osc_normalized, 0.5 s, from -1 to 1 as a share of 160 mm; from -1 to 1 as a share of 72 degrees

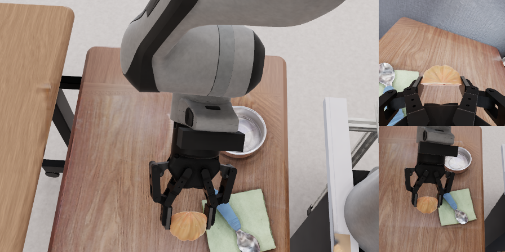R 334 42 65, 5 80 -59, 95 14 28, 56. Camera 317 245 792, 3 -45 -89, -100 -7 0

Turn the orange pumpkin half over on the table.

[0.260, -0.002, -0.157, 0.193, 0.089, -0.054, 0.62]
